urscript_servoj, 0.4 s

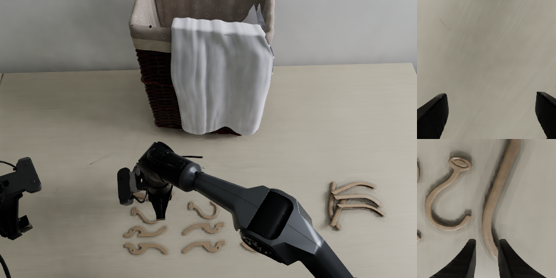R joints 57 139 -116 1 66 -41, 274 121 49, 5 9 -100, 99 10 5, 19. L joints 30 84 -48 1 58 88, 205 427 124, 2 2 -100, -84 -54 -2, 79. Camera -2 3 855, 48 -1 -88, 0 -100 1
servoj([0.9882, 2.4283, -2.0274, 0.0089, 1.1484, -0.7100]) # right
rq_move(206) # right
servoj([0.5161, 1.4625, -0.8440, 0.0148, 1.0072, 1.5362]) # left
rq_move(52) # left

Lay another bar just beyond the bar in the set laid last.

servoj([0.8810, 2.2070, -1.6768, 0.0208, 1.0475, -0.8148]) # right
rq_move(167) # right
rq_move(50) # left
